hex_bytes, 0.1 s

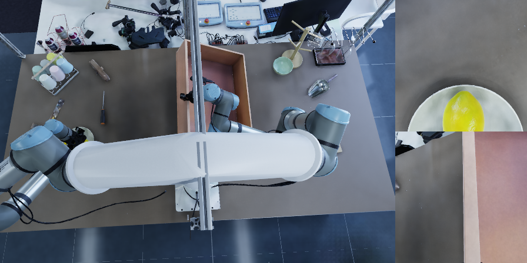R -68 1330 616, -41 86 29, 91 42 3, 16. L -720 1530 422, 0 100 0, -46 0 -89, 87. Camera 1633, 0 95 31, 100 0 0

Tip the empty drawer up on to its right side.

8188147B782B7FF80CFED800800800800800800045
